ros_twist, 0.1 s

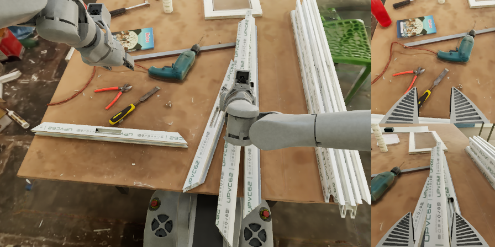R 687 -69 131, 77 -4 -63, -5 -100 0, 74. L 659 291 260, 47 2 -88, 3 -100 -1, 61. Camera 122 9 833, 51 10 -85, 10 -99 -6

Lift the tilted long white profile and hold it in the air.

right_twist: {linear: {x: 0.036, y: -0.022, z: -0.021}, angular: {x: 0.01, y: -0.04, z: 0.00}}
right_gripper: {position: 0.075}
left_twist: {linear: {x: 0.000, y: 0.000, z: 0.000}, angular: {x: 0.00, y: 0.00, z: 0.00}}
left_gripper: {position: 0.062}
